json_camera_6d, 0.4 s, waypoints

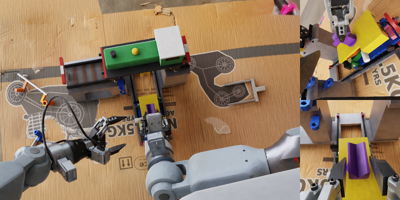R 6 41 1105, -10 -54 83, 98 -18 0, 35. L -74 95 1071, 80 -28 53, -4 86 51, 101. Camera 1206, 0 -27 -96
{"right": {"position": [0.006, 0.041, 1.105], "rotation": [-0.154, -0.819, -0.552, 0.983, -0.184, -0.001], "gripper": 0.035}, "left": {"position": [-0.074, 0.095, 1.071], "rotation": [0.597, 0.434, -0.675, -0.041, 0.857, 0.514], "gripper": 0.101}}

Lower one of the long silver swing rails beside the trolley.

{"right": {"position": [0.006, 0.048, 1.092], "rotation": [-0.152, -0.814, -0.560, 0.983, -0.186, 0.004], "gripper": 0.035}, "left": {"position": [-0.074, 0.095, 1.071], "rotation": [0.597, 0.434, -0.675, -0.041, 0.856, 0.515], "gripper": 0.101}}
